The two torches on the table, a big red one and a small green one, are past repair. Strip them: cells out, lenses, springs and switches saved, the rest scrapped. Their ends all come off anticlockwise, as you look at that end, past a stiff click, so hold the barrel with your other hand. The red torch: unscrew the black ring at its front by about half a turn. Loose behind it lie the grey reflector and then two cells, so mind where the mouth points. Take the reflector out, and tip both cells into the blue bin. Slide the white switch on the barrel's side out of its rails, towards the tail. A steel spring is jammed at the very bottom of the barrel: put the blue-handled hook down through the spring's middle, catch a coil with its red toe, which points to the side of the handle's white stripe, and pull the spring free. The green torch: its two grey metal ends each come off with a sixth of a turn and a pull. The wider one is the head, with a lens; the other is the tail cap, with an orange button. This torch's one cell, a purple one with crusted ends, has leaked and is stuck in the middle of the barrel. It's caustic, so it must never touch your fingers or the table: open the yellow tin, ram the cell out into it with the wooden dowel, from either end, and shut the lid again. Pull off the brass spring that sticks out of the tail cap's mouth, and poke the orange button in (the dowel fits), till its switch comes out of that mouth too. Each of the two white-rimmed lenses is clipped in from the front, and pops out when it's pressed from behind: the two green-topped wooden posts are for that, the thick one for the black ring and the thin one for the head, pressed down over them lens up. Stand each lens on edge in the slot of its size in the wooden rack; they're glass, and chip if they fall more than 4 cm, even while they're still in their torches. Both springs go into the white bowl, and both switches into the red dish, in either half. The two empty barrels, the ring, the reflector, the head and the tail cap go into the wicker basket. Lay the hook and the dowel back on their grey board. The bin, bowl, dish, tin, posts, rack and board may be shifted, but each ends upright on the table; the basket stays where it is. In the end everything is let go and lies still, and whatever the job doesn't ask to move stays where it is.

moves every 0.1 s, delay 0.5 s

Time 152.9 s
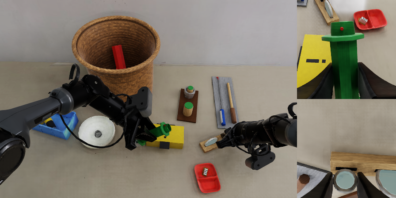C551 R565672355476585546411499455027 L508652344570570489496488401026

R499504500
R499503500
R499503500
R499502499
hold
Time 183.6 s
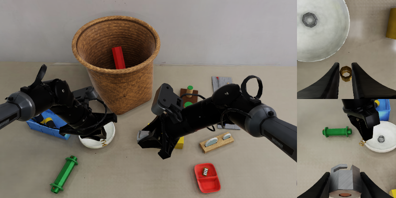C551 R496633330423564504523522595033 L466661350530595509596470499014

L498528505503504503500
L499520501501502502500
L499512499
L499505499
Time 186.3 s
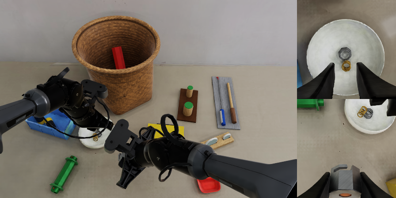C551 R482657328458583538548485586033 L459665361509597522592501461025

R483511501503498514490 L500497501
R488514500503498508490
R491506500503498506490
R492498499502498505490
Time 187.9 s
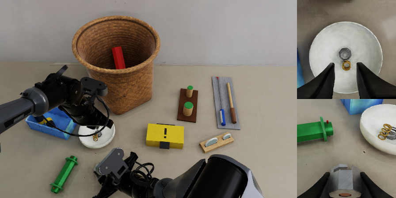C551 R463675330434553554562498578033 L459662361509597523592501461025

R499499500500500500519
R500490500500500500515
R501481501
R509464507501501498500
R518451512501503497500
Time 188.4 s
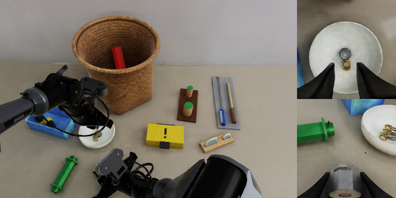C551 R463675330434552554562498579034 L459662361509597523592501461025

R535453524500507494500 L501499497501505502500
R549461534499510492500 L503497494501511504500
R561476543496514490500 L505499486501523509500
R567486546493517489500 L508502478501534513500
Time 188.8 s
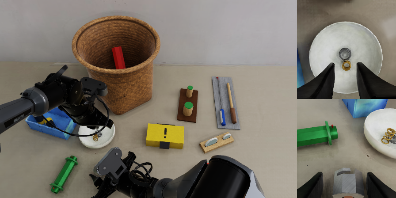C551 R462672329433552553561498579050 L459662361509597523592501461025

R570495546491520491500 L510507470499542516500
R570496546490521492500 L511510466498546517500
R571498545490522494492 L512511463496547518500
R572499543489522495492 L512511462496547517500
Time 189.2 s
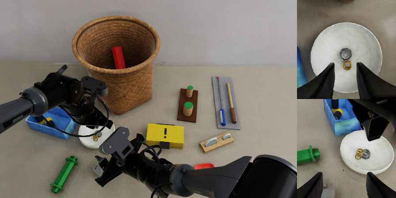C551 R468657335437553557565496576050 L460661361509597524591502458025

R574501539489523497491 L512510462495548517508
R575503535489523497495 L512510462494548517508
R577506531488523498494 L508510465493547518512
R578509528488523498500 L503511466493547519509
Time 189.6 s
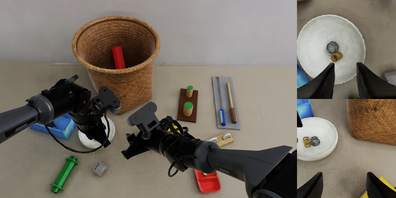C551 R493655352458565563580494560048 L464662352504598522559515421025

R579513524488522498494 L495511472494545520515
R579514521488522499495 L489512478495543521511
R580515517488521499500 L487510486496533518508
R581515515488521499500 L487508491497524515500
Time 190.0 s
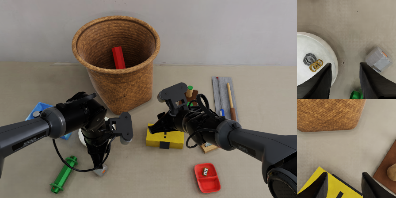C551 R513655363474572564591496542038 L468664342499598518513518403032

R578515511489519499500 L490506494498513510500
R574515509491518499500 L493506495498506506500
R558513505493513499500 L495506495498503504500
R544510502494510500500 L496506495497502503500
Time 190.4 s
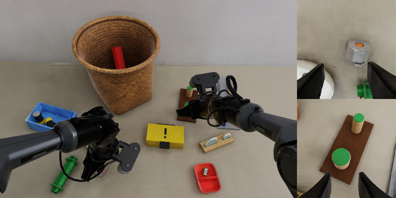C551 R540658374492581559599498516030 L468667332486598517456509411051

R525506499496505500500 L496507495497501503500
R513503497497503500500 L496507494497501502500
R506501497 L497506495
R504501497 L498505496
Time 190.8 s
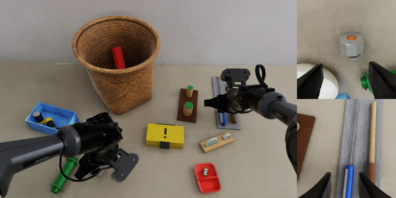C551 R564662379504586551600498496030 L466667332481596520443505418053

R504501497 L500503498
R504501497
R504501497
R503500498
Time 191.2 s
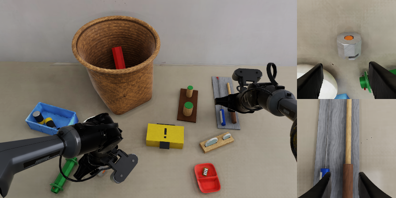C551 R572664379507587548599497490030 L465667331480596519442504419053

hold
hold
hold
hold
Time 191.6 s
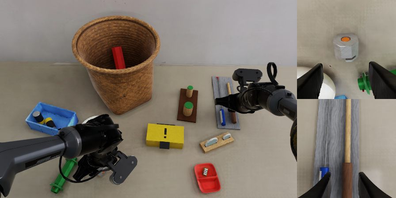C551 R572664379507588547599497490030 L465668331479596518441502419053

R500507500 L501508499
R500515500 L501516499
R500523500 L502524499
R500528500 L503527501
R500525499 L503523503
R500520499 L503518505
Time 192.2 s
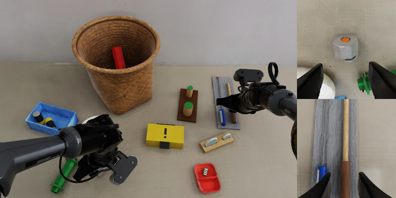C551 R573665378508588546599497489030 L465668330479596518441502419053

R500512500 L502510505
R500507500 L502504504
R500504500 L501500504
R500503500 L501499504
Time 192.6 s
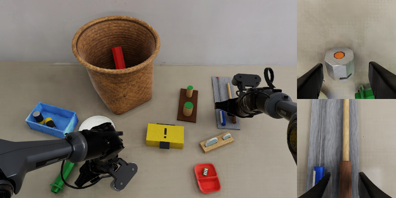C551 R573671378507589546599497489030 L464676329478596515441500419053

R500503499501499499493 L501499504502500500486
R500503499501499499493 L501499504502500500486
R500502499500499500473 L501499503502500499460
R499501500500499500476 L501500502501501499460
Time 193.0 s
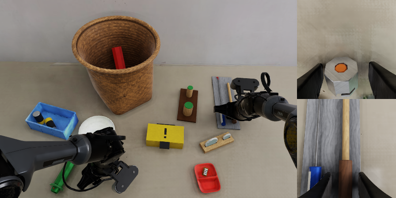C551 R573674378508588546599497489030 L465680329479596516441500419053

R499501500500500500486 L501500501501501500468
R499500500500500500486 L500500500500500500468
R499500500500500501486 L500500500500500500468
hold
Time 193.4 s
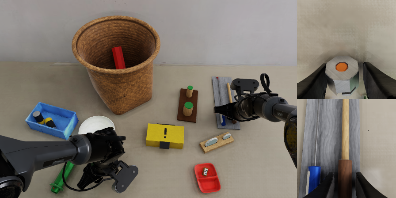C551 R573675378508588547599497489019 L465680329478596517441501419037

hold
hold
hold
R500492500 L500491500
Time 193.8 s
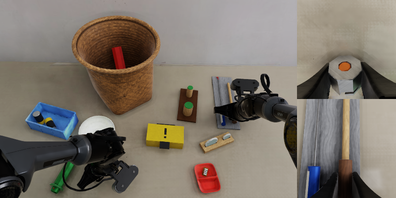C551 R573675378508588547599497489015 L465680330478596517441501419033

R500483500 L500482500
R500466497500498498490 L504469500500499498490
R500450497500496497490 L508457499499498497490
R498445492499486491490 L527463497496494491490
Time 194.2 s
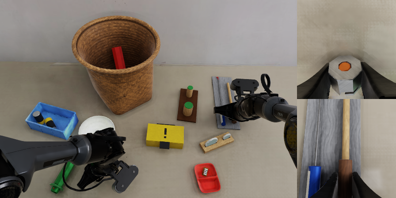C551 R573675378507588547599497490015 L465680330478596517441501419033

R496447486498478485490 L542474494492490486490
R494456477496468479490 L561488490488486480490
R493461471494462475490 L572498488485484477490
R492466465492457473490 L578502486483483476490
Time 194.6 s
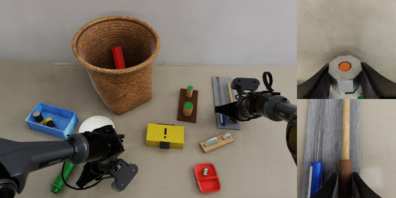C551 R573671377507589545600497491015 L465675329479596517441501419033

R494469463492456472490 L580501487483483475490
R496470462492456472490 L581496487482483475490
R498471462491456472490 L582491489482483474490
R500471461491457472490 L583485490481483474490
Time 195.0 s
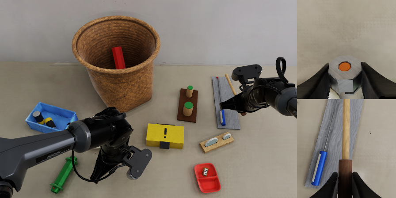C551 R573656372510589545597482515015 L479668328493599508452503412033

R501472460490457472490 L583481491481483474490
R502473458490457472490 L581477492480484474490
R504475458489457472490 L578474492480485474490
R506477457489457472490 L566479493483488477490
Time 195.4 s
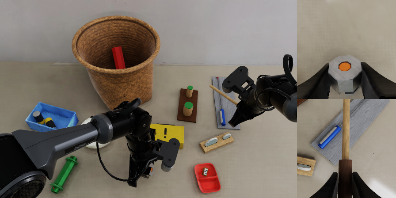C551 R571647361514589543570461559015 L505670324519598490470496405033

R507478457488457473490 L555485494486491481490
R507481459488460474490 L538498495492494488490
R507483461488462476490 L527507497496497493490
R503491468491472481490 L519512497499499496490
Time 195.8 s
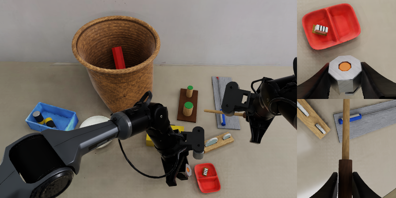C551 R571638348519589541521455587015 L531666321546585477486481403033

R500498475493480486490 L516512497500500496490
R496506484496490492490 L512504499500500496490
R494509489498495495490 L509497500501500496490
R495506493499498498490 L507491501501500497490
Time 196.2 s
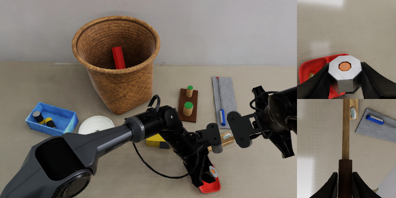C551 R573632335524588540467468589015 L546666318562573470492468406033

R498500497 L507489501501501497490
R499496500 L507490500501501497490
R500496500 L506490500501501497490
R500496500 L504493500
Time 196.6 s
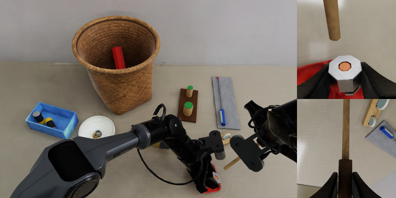C551 R572632328527588539444481581015 L549672317562572470493467406033

R500496500 L503495500
R500497500 L502496500
R500498500 L501497500
hold
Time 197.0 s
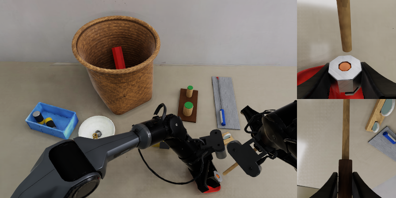C551 R572634326527589538443483581015 L550671317563572471493467406033

hold
hold
hold
R499502500
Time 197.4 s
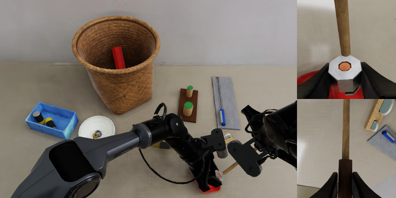C551 R572633326527588539443482580015 L551670318564571471493468406033

R498504500
R497506499
R496507499
R495507499
R495507500
R496508500
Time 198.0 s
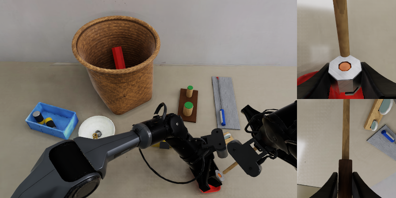C551 R571633326527588539443482580015 L551670318564571471492468406033

R496509499
R497507500
R498505500
R499504501
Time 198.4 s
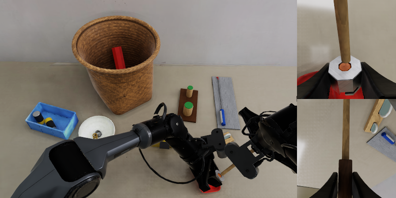C551 R570634326527588539443482580015 L551670318564571471492468406033

R499504500
R499504500
R499505500
R499504500
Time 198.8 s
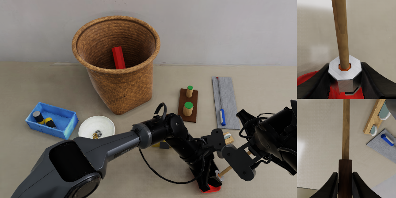C551 R569635326527587540443481580015 L551670317564571471492468406033

R499504500
R499504500
R500503500
R500502499
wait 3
R498504498 L501498500
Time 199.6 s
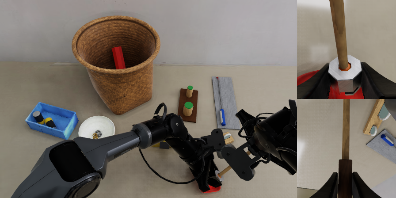C551 R569636326528587540443481580015 L551670317564571471492468406033

R496506498 L502496501
R495508497 L503495501
R494508498 L503494501
R495505499 L502497501
R496503500 L501499501
hold
R501497502 L498505500
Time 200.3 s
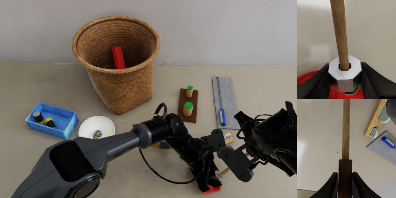C551 R568638325527588539443482580015 L551670317564571471492468406033

R502496502 L497507499
R502496502 L497507499
R502496502 L498507499
R502495502 L498506499
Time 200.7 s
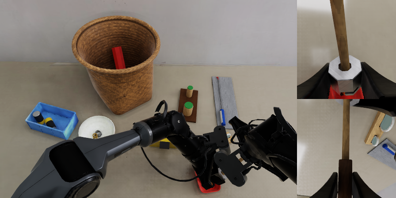C551 R566641324527589538444482581015 L553667318566570471491469405033

R502496502 L498505499
R502496502 L498505500
R501496501 L499504500
R501497501 L499504499
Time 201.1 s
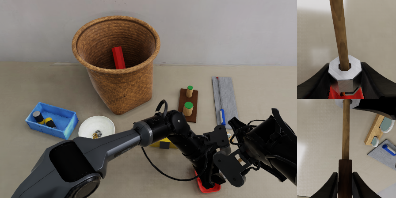C551 R566642324527589538444482581015 L553667318566570471491469405033

R501497501 L499503500
R500497501
R500498501
hold
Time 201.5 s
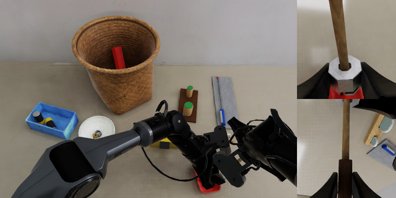C551 R565641324527588539443482580015 L553667318565570471492469405033

hold
hold
R505493501
R509487503
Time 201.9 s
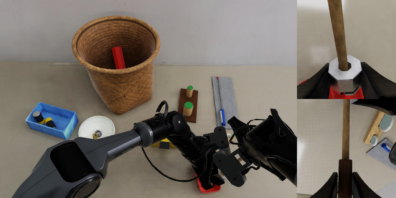C551 R566641325527588539443482580015 L552668318564571471492468405033

R514479506
R517475507
R517475506
R516477505
R510487502
R504495500
